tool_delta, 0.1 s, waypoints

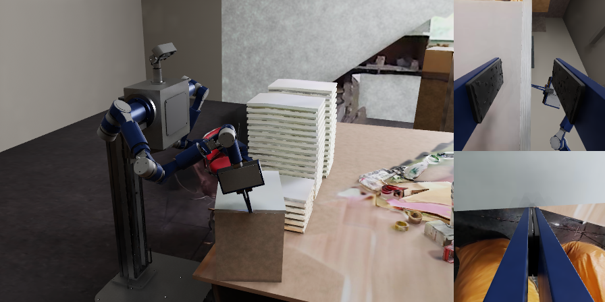R 84 721 1366, 27 96 -1, 96 -27 -4, 0. L 115 738 1799, 45 0 -89, 0 -100 0, 48. Camera 1054, 0 34 94, 100 0 0

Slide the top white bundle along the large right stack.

R506502501503499500500 L500500500500501500499
